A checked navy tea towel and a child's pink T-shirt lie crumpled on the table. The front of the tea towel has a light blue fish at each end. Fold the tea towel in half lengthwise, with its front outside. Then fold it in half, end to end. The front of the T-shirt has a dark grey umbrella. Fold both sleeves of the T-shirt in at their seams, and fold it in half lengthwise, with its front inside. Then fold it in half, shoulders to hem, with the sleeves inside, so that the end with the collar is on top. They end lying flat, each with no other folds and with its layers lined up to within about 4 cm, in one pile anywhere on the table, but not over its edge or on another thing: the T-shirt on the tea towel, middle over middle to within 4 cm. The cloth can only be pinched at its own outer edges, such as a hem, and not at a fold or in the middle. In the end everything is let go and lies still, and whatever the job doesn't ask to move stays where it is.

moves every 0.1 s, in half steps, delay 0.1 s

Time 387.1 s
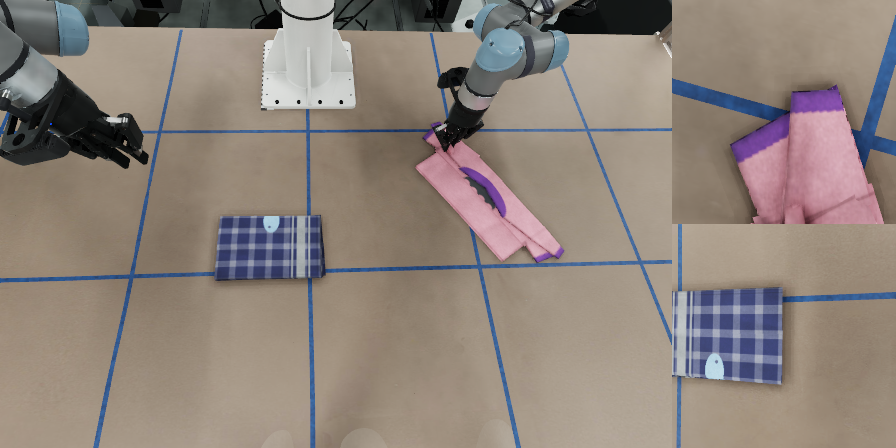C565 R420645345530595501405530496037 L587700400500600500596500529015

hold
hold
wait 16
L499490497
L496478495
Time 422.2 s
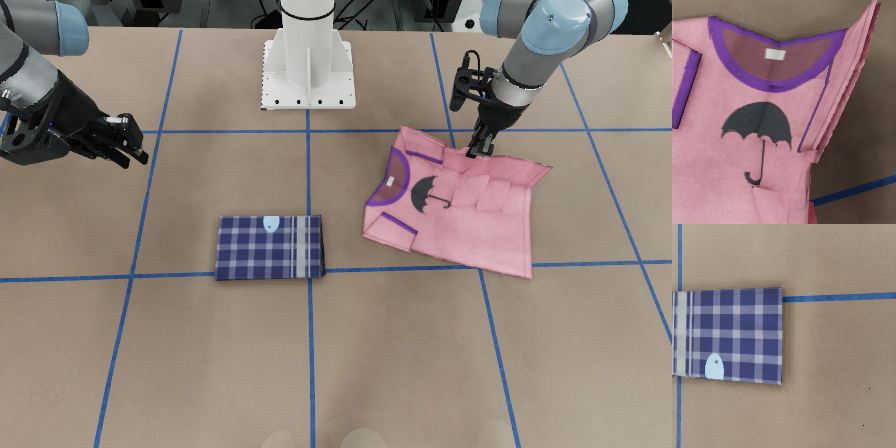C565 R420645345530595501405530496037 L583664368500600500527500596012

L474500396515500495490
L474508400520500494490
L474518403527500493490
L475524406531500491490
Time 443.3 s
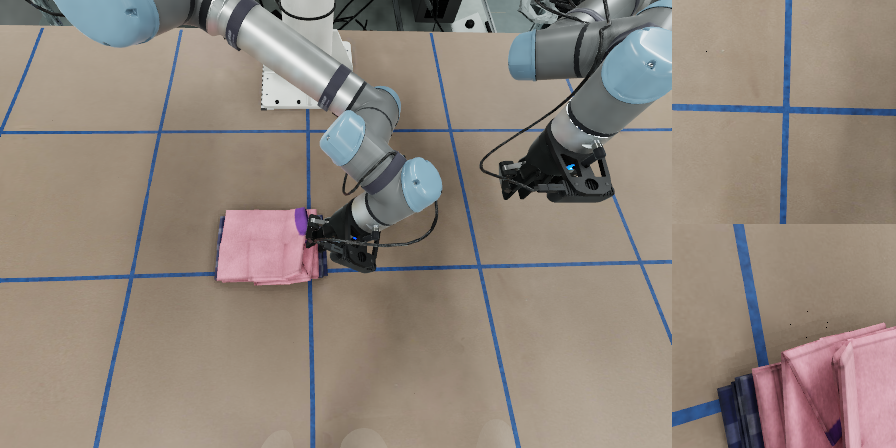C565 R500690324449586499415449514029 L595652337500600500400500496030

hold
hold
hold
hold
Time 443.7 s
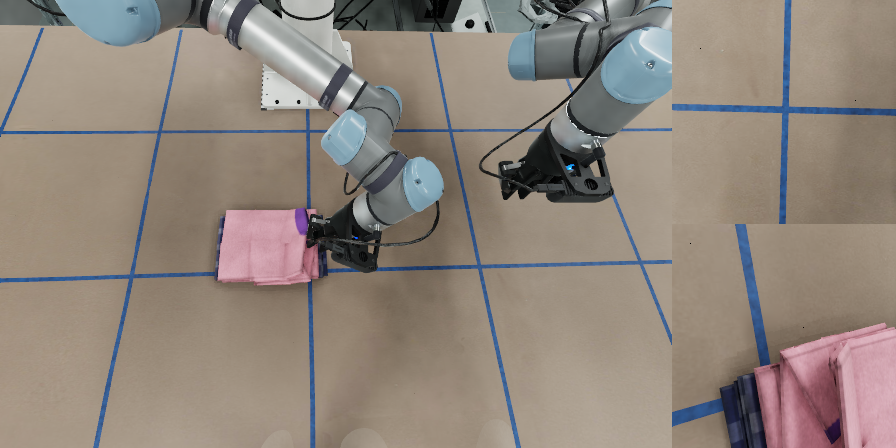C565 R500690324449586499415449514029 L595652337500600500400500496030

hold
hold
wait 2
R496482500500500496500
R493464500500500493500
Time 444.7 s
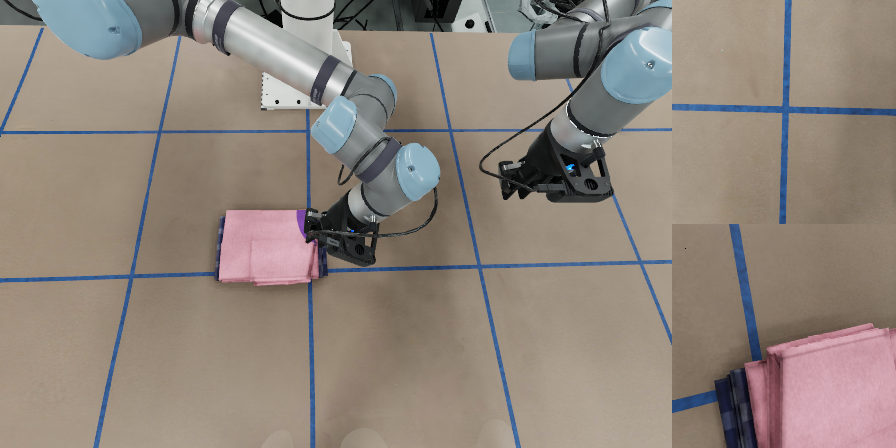C565 R499682325454589498412455513029 L595652337500600500400500496030

R371356571509484447507
R354356583508482444507
R349358589506480443500
R350362590506478443500
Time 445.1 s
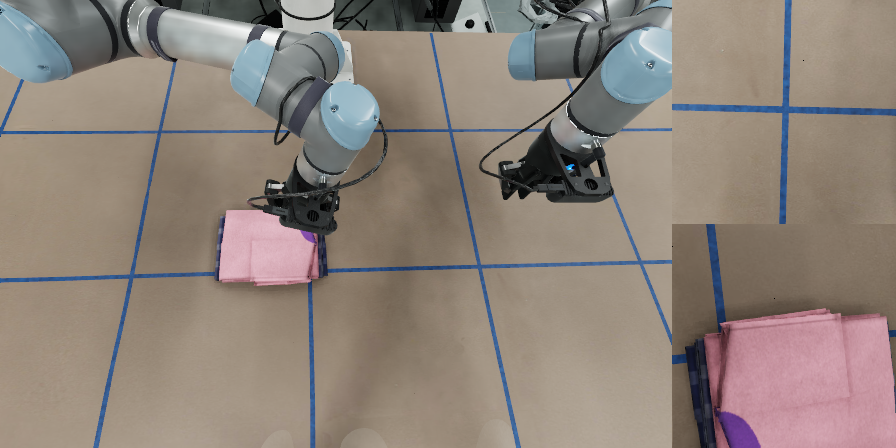C565 R486666332474597499404474506037 L595652337500600500400500496030

R372382577503482453500
R396404564502484462500
R430434542502490473500
R457460525500494484500
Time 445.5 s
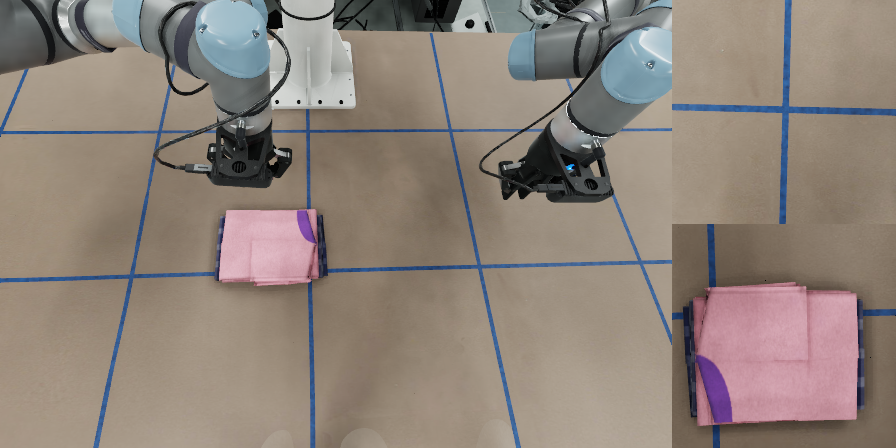C565 R471651342495600500400495498037 L595652337500600500400500496030

R476478513501496491500
R488490504
R495494501
R497498498
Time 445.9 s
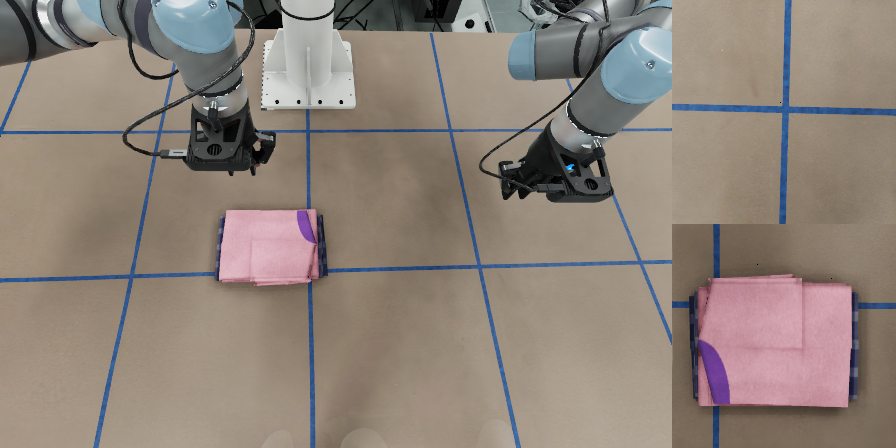C565 R467648344500600500400500496037 L595652337500600500400500496030

hold
hold
hold
hold
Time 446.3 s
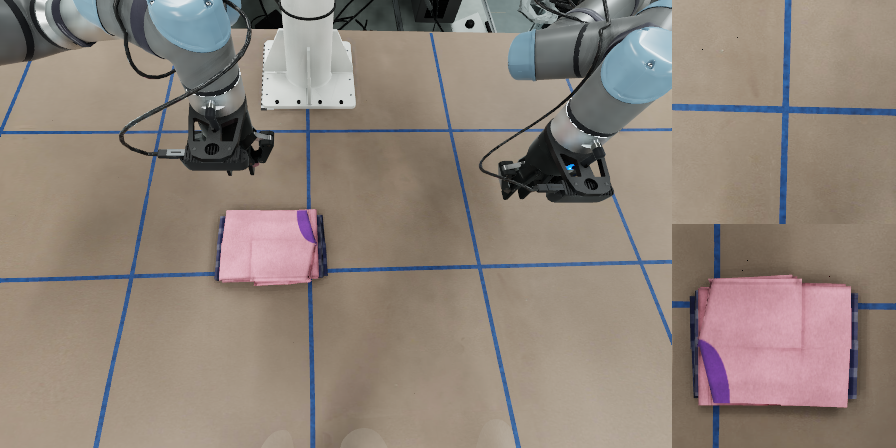C565 R466647344500600500400500496037 L595652337500600500400500496030

hold
hold
hold
hold
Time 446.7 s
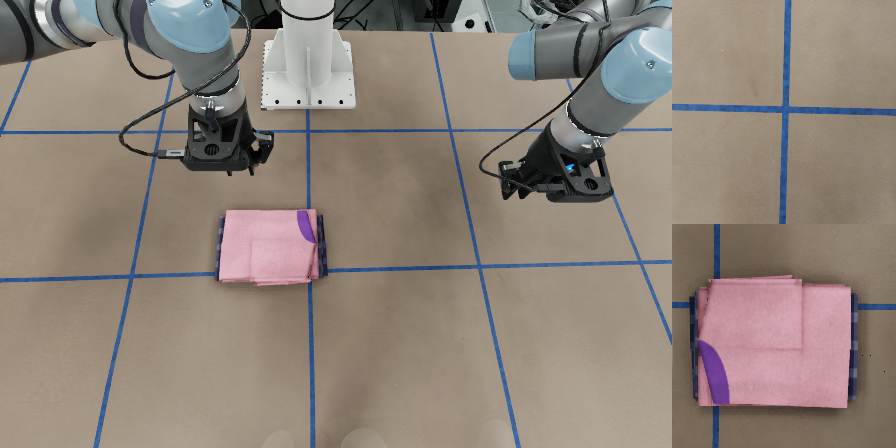C565 R466647344500600500400500496037 L595652337500600500400500496030

hold
hold
hold
hold
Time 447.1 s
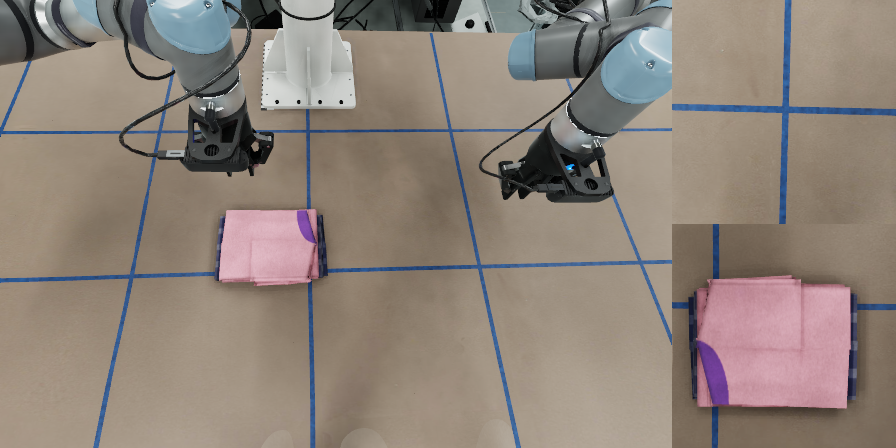C565 R466648344500600500400500496037 L595652337500600500400500496030

done
